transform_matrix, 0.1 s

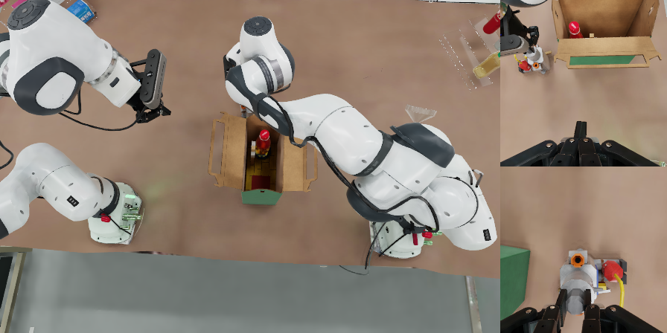R 373 25 166, 1 0 -100, 98 19 1, 23. L 184 255 413, 0 -34 -94, -100 1 0, 0. Camera -145 23 1114, 26 0 -96, 5 -100 1
right matrix: -0.191 0.982 0.007 0.373 0.982 0.191 -0.001 0.025 -0.002 0.006 -1.000 0.166; gripper: 0.023
left matrix: -0.009 -1.000 0.001 0.184 -0.939 0.008 -0.344 0.255 0.344 -0.004 -0.939 0.413; gripper: 0.000

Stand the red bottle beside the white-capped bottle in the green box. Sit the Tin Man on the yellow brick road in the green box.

right matrix: -0.194 0.981 -0.003 0.371 0.981 0.194 -0.005 0.021 -0.005 -0.004 -1.000 0.226; gripper: 0.000
left matrix: -0.008 -1.000 0.002 0.184 -0.939 0.007 -0.344 0.255 0.344 -0.004 -0.939 0.414
